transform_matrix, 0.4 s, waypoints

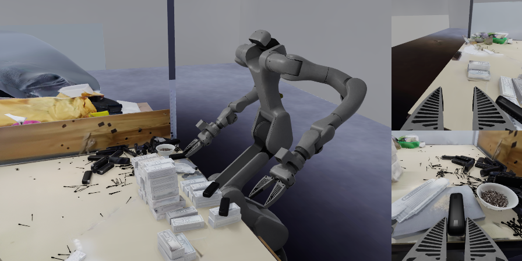R 328 -219 44, 78 -2 -62, -2 -100 0, 40. L 315 610 193, 83 25 -50, 29 -96 0, 69. Camera 960 1689 921, -32 -88 -34, -94 34 0
right matrix: 0.621 -0.024 0.784 0.328 -0.012 -1.000 -0.021 -0.219 0.784 0.004 -0.621 0.044; gripper: 0.040
left matrix: 0.478 0.293 0.828 0.315 0.148 -0.956 0.253 0.610 0.866 0.002 -0.500 0.193; gripper: 0.069

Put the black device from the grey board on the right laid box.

right matrix: 0.617 0.087 0.782 0.332 0.058 -0.996 0.064 -0.209 0.785 0.006 -0.620 0.096; gripper: 0.035
left matrix: 0.478 0.294 0.828 0.315 0.148 -0.956 0.254 0.610 0.866 0.001 -0.500 0.193; gripper: 0.070
